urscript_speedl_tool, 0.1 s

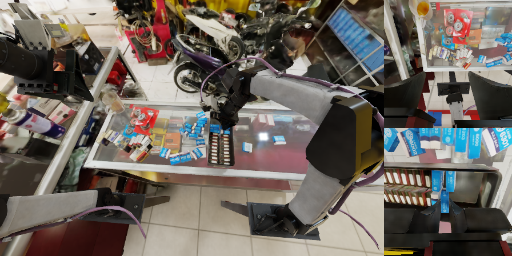R 133 493 273, -38 92 -12, 10 17 98, 16. L -334 250 242, 5 88 47, 100 -1 -8, 87. Camera 550, -2 88 48, 100 2 0

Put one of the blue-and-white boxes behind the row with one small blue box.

speedl(in_tool([-0.012, 0.037, -0.014, -0.22, -0.06, -0.07]), a=5) # right
rq_move(255) # right
speedl(in_tool([0.000, 0.000, 0.000, 0.00, 0.00, 0.00]), a=5) # left
rq_move(0) # left
